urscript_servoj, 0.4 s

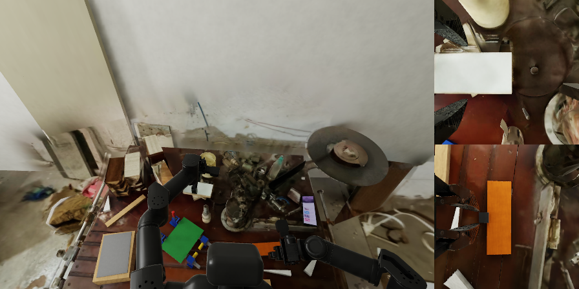R joints -95 -84 114 -144 -137 29 -65, 261 -236 70, 20 3 -98, 13 -99 0, 25. L joints -87 20 -97 -49 5 23 -77, 616 188 66, 1 0 -100, -99 12 -1, 94. Camera -92 34 1226, 68 4 -74, 7 -100 1
servoj([-1.6515, -1.4618, 1.9915, -2.5119, -2.3941, 0.5110, -1.1326]) # right
rq_move(188) # right
servoj([-1.5139, 0.3423, -1.6900, -0.8512, 0.0860, 0.3954, -1.3361]) # left
rq_move(1) # left

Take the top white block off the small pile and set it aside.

rq_move(187) # right
servoj([-1.4670, 0.3094, -1.6932, -0.7802, 0.0829, 0.3614, -1.3016]) # left
rq_move(11) # left
